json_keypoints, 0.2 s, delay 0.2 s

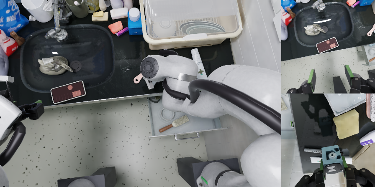R 499 -194 72, 20 -46 -86, 95 31 6, 37. L 354 336 378, 45 -2 -89, -6 -100 -1, 67. Camera 225 14 990, 20 -2 -98, -11 -99 0
{"right": {"points": [474.2, -138.8, 175.4, 471.4, -203.3, 70.4, 525.7, -185.4, 73.5]}, "left": {"points": [300.1, 338.7, 485.2, 350.8, 292.8, 377.4, 356.5, 379.7, 378.2]}}

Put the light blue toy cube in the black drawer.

{"right": {"points": [420.9, -160.2, 169.9, 429.9, -223.3, 67.8, 449.4, -218.7, 68.6]}, "left": {"points": [323.7, 294.7, 453.9, 365.1, 242.8, 344.6, 383.2, 329.2, 346.1]}}
